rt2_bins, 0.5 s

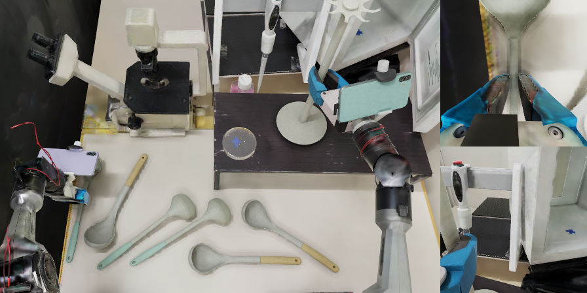R 504 -270 374, 96 17 -21, 18 -98 1, 15. L 322 369 13, 17 -1 -98, -9 -100 0, 11. Camera -2 3 1046, 43 -5 -90, -4 -100 3

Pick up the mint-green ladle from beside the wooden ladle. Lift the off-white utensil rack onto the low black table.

0 128 129 120 128 129 129 255 128 128 128 128 128 128 255
